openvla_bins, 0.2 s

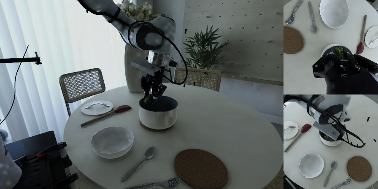R 35 20 762, -18 90 40, -67 -41 61, 37. Camera 487, -1 -92 -39

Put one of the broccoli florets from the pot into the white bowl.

92 149 111 123 158 132 0
